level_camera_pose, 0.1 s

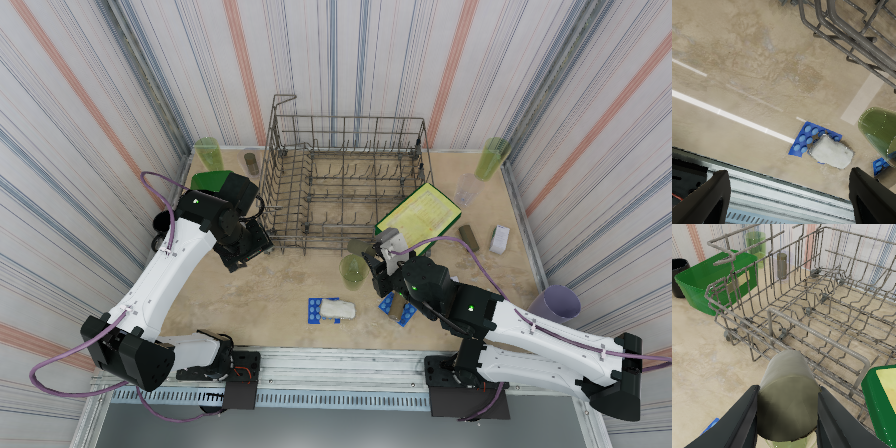R 75 685 359, -56 35 75, 80 0 60, 29. L -187 732 377, 17 98 14, 84 -22 50, 62. Camera 952, 0 84 54, 100 0 0
R519671340444535575580500560029 L453683344517598514584478550062

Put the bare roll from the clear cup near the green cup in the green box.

R515670337436519574576502565023 L459680342519596520577473558062
